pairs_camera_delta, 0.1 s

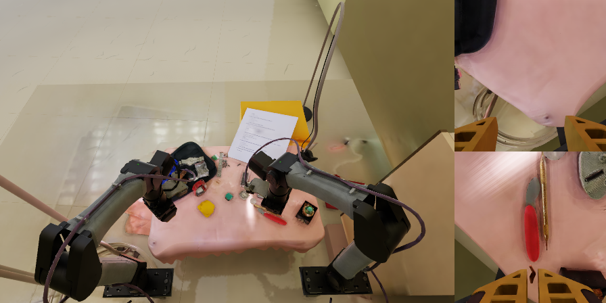R 157 186 845, 4 59 80, 50 -71 50, 3. L -211 192 833, 1 57 82, 72 57 -40, 45. Camera 894, -1 -57 -82

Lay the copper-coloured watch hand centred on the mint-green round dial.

R: position x=+46 y=-11 z=-9 rotation rx=+1.5 ry=-1.9 rz=-0.5 grip=-3 | L: position x=+0 y=+0 z=+0 rotation rx=+0.0 ry=-0.1 rz=+0.1 grip=+1
